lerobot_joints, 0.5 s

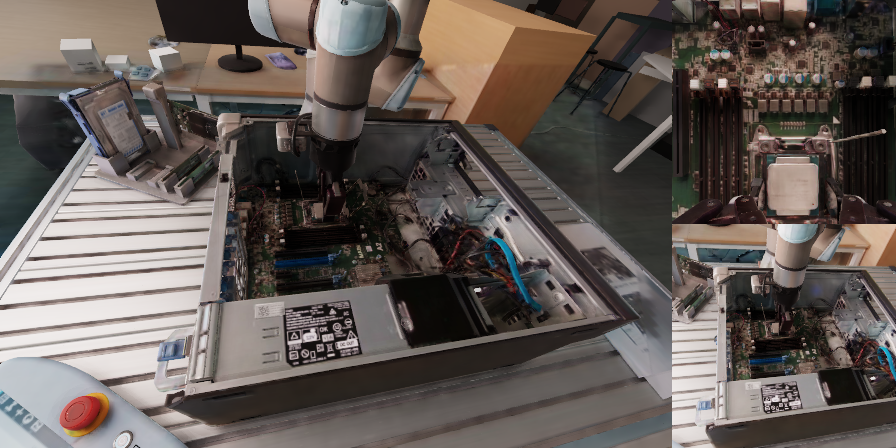R joints 58 -96 145 -139 -89 -121, 335 -59 40, -1 0 -100, -100 1 1, 52. Camera 693 -158 410, -63 23 -75, 20 97 13
{"j1.pos": 57.5, "j2.pos": -96.1, "j3.pos": 144.5, "j4.pos": -139.2, "j5.pos": -89.4, "j6.pos": -121.5, "grip.pos": 60}

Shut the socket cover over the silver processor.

{"j1.pos": 59.2, "j2.pos": -99.9, "j3.pos": 142.0, "j4.pos": -133.1, "j5.pos": -89.3, "j6.pos": -119.8, "grip.pos": 64}
